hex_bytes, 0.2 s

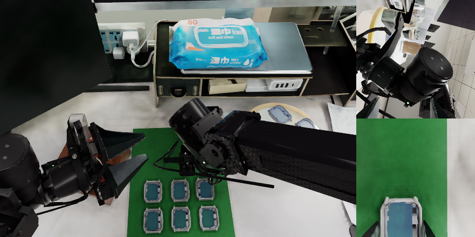R 56 578 310, -2 92 39, 100 0 4, 37. L -61 421 249, 89 9 45, -1 -98 21, 48. Camera 604, 0 80 60, 100 0 0

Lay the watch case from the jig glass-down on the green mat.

7E4804840800800800B537FF802803800800800734
